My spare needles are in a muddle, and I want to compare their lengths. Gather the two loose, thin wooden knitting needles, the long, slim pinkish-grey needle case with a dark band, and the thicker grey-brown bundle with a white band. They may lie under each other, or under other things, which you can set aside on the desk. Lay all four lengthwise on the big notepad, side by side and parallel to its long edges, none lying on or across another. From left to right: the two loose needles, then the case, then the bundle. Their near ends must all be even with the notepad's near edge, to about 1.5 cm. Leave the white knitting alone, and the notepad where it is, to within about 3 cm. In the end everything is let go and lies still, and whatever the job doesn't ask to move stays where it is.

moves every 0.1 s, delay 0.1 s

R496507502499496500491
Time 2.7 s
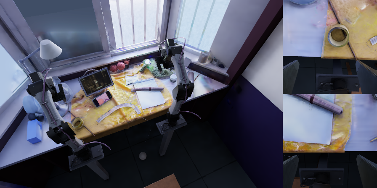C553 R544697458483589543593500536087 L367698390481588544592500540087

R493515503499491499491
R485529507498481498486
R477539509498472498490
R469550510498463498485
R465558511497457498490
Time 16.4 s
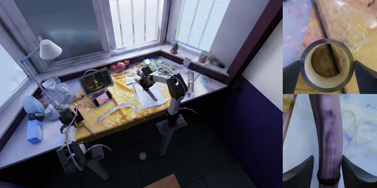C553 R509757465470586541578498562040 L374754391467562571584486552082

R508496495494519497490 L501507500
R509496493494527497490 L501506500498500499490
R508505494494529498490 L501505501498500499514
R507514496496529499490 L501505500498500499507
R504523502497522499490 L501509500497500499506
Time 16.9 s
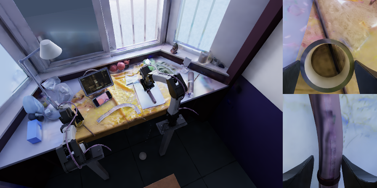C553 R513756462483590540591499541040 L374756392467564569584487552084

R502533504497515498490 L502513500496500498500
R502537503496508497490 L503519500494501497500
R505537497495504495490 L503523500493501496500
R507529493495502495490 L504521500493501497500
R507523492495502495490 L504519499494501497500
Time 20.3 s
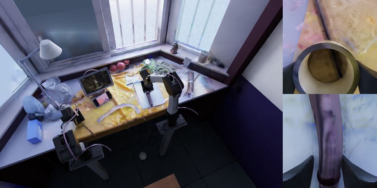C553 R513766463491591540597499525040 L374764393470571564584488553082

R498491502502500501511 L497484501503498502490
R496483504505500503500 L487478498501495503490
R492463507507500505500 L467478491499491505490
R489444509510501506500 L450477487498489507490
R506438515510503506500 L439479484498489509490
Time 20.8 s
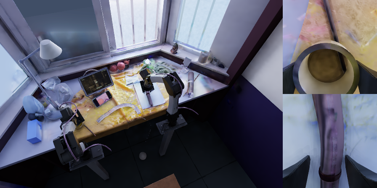C553 R513764462490591540597499525052 L373764389470575559581488557082

R523439523510505506500 L436479485498492511490
R551459522508508503500 L441481488499495511490
R568474522507509502500 L445483490499497511490
R576486517506508500500 L454488494501499510490
R579496512505506499500 L460493495502500509490
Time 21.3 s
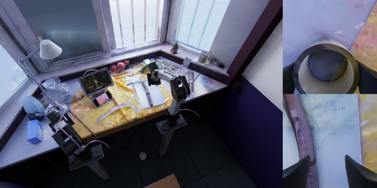C553 R529750469493587549599501511052 L354766379460578548572495569082

R578498511504505499508 L472497498501501508490
R577497510504505499508 L481500498500501506490
R576496511505504499514 L488500498499501505490
R576496511505504499510 L491499497499500503490
R576498510503504499514 L493499496
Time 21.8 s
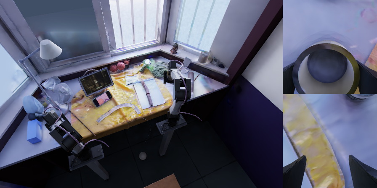C553 R564751474505585553600500492066 L348766380457575550573498568082

R575501511502504499509 L493499496
R575498517504504498505 L493499496
R577491522507504497500 L493499496
R570491521507503497500 L493499496
R563493519506503498500 L493499496
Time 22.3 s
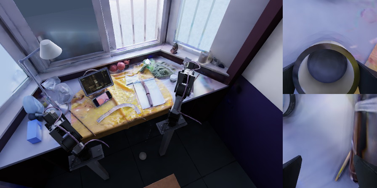C553 R597755477514584552597498476077 L347766380457575550573498568082

R546493516505501499500 L493499496
R534491514505500499500 L493499496
R519489511505498499500 L493499496
R512487510505497498500 L493499496
R508487509504497498500 L493499496
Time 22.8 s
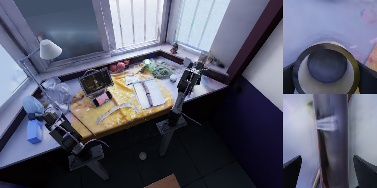C553 R611757479517583552596499471077 L347766380457575550573498568082

R508488509504497499500 L493499496
R508488508504498499500 L493499496
R507489508504498499500 L493499496
R505491505503498499500 L493499496
R503494503 L493499496
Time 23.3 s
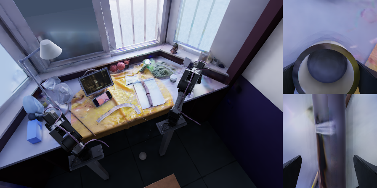C553 R612755481517582555596499472077 L347766380457575550573498568082

R502497502 L493499496
L493499496
L493499496
L493499496
L493499496
R503508502499499500500 L497500498499500501514
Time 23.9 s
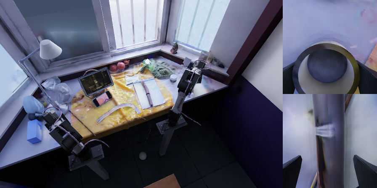C553 R613754482516581556596499474077 L347766380457575550573498568082

R506517503499498500500 L501501500499500500506
R506529512 L504497497500500500506
R505536519 L501487495
R501533517 L501471494503500505500
R499524514 L504461490504500506500
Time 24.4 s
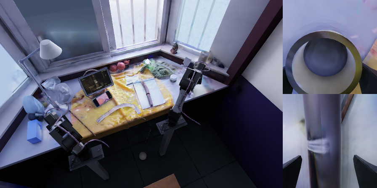C553 R616763486516581556597498475077 L352769376461580546573497568087

R498510509 L500445489505500508500
R497502507 L495434489506500509500
R496500504 L499435497508499511500
R495500504 L505439507509499514500
R495500504 L520462515509497513500
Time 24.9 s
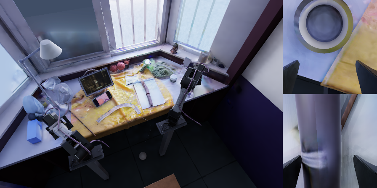C553 R617767488516582556597499475077 L361757369464582545573495568087

R495500504 L527479521509494513500
R497500502 L530495518508489510481
L528505514507485508481
R500501500500501500460 L523505514508482508469
R500501500500500500460 L521503516510481509480
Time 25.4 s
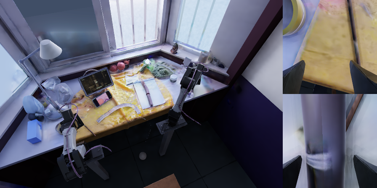C553 R616767489515581556597499476068 L380757376462578550578498563064

R500501499500500500460 L517500516511481509470
R500501499500500500460 L514499516511481508480
R502490503502500499460 L506495515512483507489
R504479508504500497460 L501491514512485506500
R502469500504500497490 L495486513512488505500
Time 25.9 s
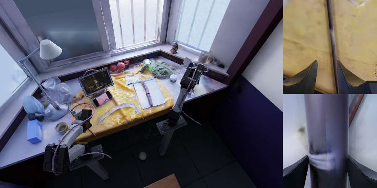C553 R616767489516581556597498475056 L392764379452575546572503570029

R499460492504500497490 L493485511511491504500
R496461484504500497490 L492483511510494503500
R497462481506500496490 L493484510508496503500
R496475482504499498490 L494485510508497503500
R496489486 L494484510508497503500
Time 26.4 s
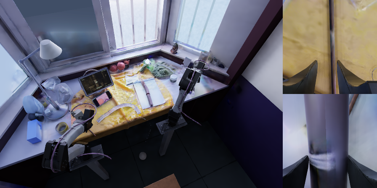C553 R615758487518579559597497475056 L392764380448573545567502574029

R498494489 L495486510507497503500
R498494490 L496489508505498502500
R498494490 L498491506503499501500
R498494490 L500493505
R498493493 L501494505
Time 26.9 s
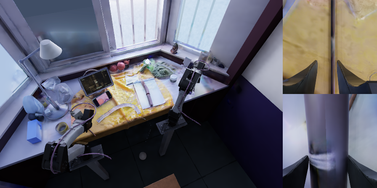C553 R615757485517580558597497475056 L390762381445569547565500576029

R499492498 L501496503
R499495499 L500498501
hold
R499501499 L501501500
hold
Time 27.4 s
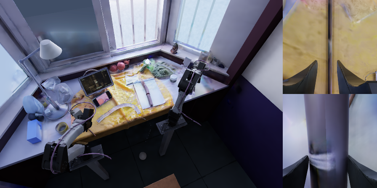C553 R615755484517578560597497476056 L390760383445568548565498576029

hold
hold
R494499495 L498505504
R489498489 L497510509
R473494480502498500490 L490518512
R461489475503496499490 L483526511497501500500
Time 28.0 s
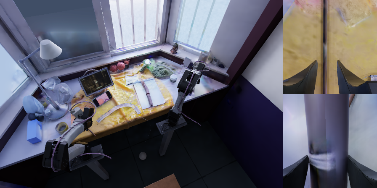C553 R612756480516579559597498476056 L390760387445566550564495577029

R443485479505493500490 L484529502494502501500
R428483488506489500490 L489532491490504501500
R419489494504487501490 L496525488491504500500
R418495495501487502490 L499519487493503500500
R420502493499488502490 L500516487494503499500
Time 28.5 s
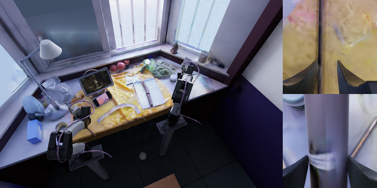C553 R585749473506575566600498494056 L385765392444565551564495577029

R421506491497489501490 L500515488495502499500
R423505491497490501490 L500515488495502499500
R425503492497491500490 L500515488495502499500
R431504493498494500490 L500511490496501499500
R437505495499495500490 L500506495
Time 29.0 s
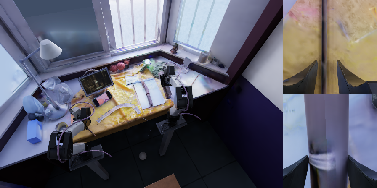C553 R548749469487576564598499521056 L385767390445567550565497576029

R451517501499498500490 L500503498499500500471
R461529508499500499490 L500502499499500500471
R481540509497503498490 L500502499499500500489
R496545506496504497490 L500501499
R504536504497505497490 L501495502502500500500
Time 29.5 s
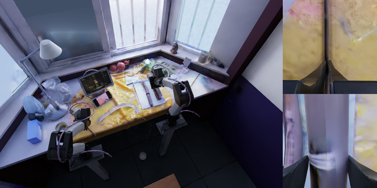C553 R529756471480575563595500530056 L384768389445568549565498576005

R503527503497504498490 L501489504506500500500
R503517502498504498490 L500478508511500500497
R502512502498503498490 L500467512516500500497
R502510502498503498490 L500468511515500500497
R502510502498503498490 L500475508512500500497
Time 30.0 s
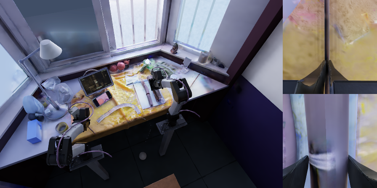C553 R530761471481576563596500529056 L385762391446562556565489575005

R502510502498503498490 L500485504507500500496
R502509502498503498490 L500491503504500500496
R502506502499503499490 L500494502
R501502503 L500495501
R500500503 L499495501
